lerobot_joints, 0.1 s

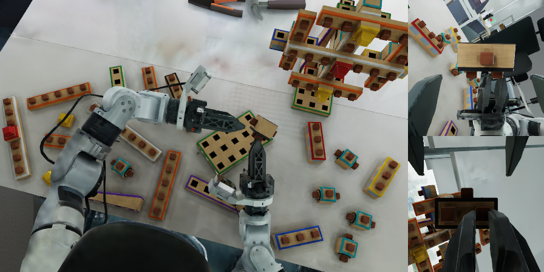R joints -10 -24 41 -9 -66 29 -43, 305 -83 162, 82 20 54, -52 -13 84, 13. L joints -67 33 -30 33 -88 62 -36, 337 -36 169, 9 -99 -10, -52 -13 85, 82. Camera 90 -33 687, 37 9 -92, 24 -97 0
{"right_j1.pos": -10.2, "right_j2.pos": -24.4, "right_j3.pos": 41.2, "right_j4.pos": -9.0, "right_j5.pos": -66.0, "right_j6.pos": 29.4, "right_j7.pos": -43.3, "right_grip.pos": 16, "left_j1.pos": -66.8, "left_j2.pos": 32.8, "left_j3.pos": -29.8, "left_j4.pos": 33.3, "left_j5.pos": -87.8, "left_j6.pos": 62.0, "left_j7.pos": -36.3, "left_grip.pos": 100}

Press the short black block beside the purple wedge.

{"right_j1.pos": -10.2, "right_j2.pos": -24.4, "right_j3.pos": 41.2, "right_j4.pos": -9.0, "right_j5.pos": -66.1, "right_j6.pos": 29.4, "right_j7.pos": -43.2, "right_grip.pos": 0, "left_j1.pos": -67.4, "left_j2.pos": 31.2, "left_j3.pos": -29.9, "left_j4.pos": 34.1, "left_j5.pos": -87.7, "left_j6.pos": 61.5, "left_j7.pos": -35.3, "left_grip.pos": 99}
